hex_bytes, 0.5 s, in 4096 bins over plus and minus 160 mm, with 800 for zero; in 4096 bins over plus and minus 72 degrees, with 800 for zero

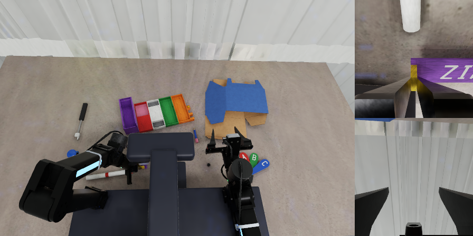R 188 713 345, -10 3 99, -100 2 -10, 84. L -158 899 256, 45 89 4, -13 2 99, 8. Camera 945, 1 87 49, 100 -1 0

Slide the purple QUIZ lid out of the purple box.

8008008008008008000008527FF89B7FF800801FFF
